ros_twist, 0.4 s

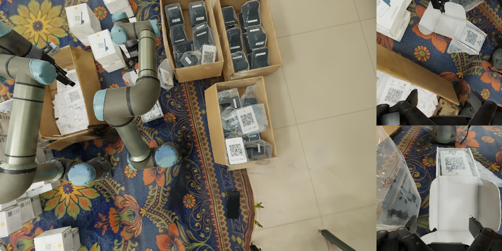R 528 -185 115, -64 -8 -76, -13 99 0, 87. L 457 126 364, -27 -16 -95, -80 -52 31, 88. Camera 68 -365 1240, 7 -1 -100, -21 -98 0

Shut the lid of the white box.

right_twist: {linear: {x: -0.006, y: -0.007, z: -0.006}, angular: {x: 0.00, y: 0.00, z: 0.00}}
right_gripper: {position: 0.065}
left_twist: {linear: {x: 0.000, y: 0.000, z: 0.000}, angular: {x: 0.00, y: 0.00, z: 0.00}}
left_gripper: {position: 0.087}
